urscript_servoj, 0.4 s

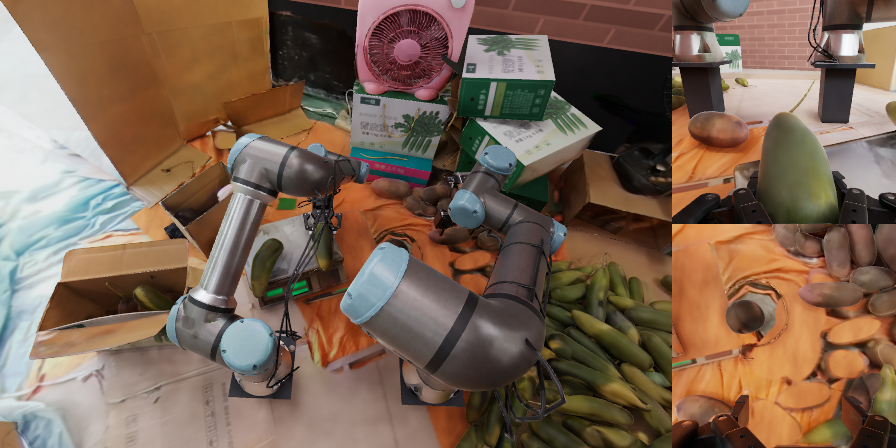R joints 56 -106 130 -114 -90 -218, 360 -299 337, 0 0 -100, 9 -100 0, 83. L joints 70 -30 73 -64 -113 -9, 444 92 117, -94 -6 -34, -6 100 0, 62. Camera -195 43 1211, 54 0 -84, 4 -100 2
servoj([0.9831, -1.8462, 2.2709, -1.9934, -1.5625, -3.8114]) # right
rq_move(14) # right
servoj([1.2159, -0.5205, 1.2675, -1.1230, -1.9658, -0.1494]) # left
rq_move(75) # left

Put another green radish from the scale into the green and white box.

rq_move(13) # right
servoj([1.2169, -0.5556, 1.2752, -1.0953, -1.9642, -0.1489]) # left
rq_move(194) # left
